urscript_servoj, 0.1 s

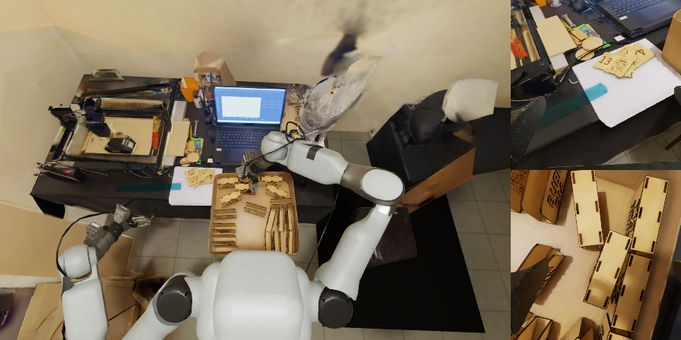R joints -127 -66 92 92 61 -26 -55, 427 64 161, -11 37 -92, 94 33 2, 100. L joints 128 -51 -108 -122 -50 33 53, 308 446 208, 76 -32 -56, -39 -92 -1, 100. Camera 71 13 1158, 39 0 -92, 3 -100 2
servoj([-2.2141, -1.1441, 1.6133, 1.6024, 1.0622, -0.4561, -0.9609]) # right
rq_move(0) # right
servoj([2.2331, -0.8923, -1.8823, -2.1276, -0.8768, 0.5824, 0.9199]) # left
rq_move(0) # left

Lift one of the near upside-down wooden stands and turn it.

servoj([-2.2120, -1.2681, 1.5999, 1.5708, 1.0664, -0.4545, -0.9624]) # right
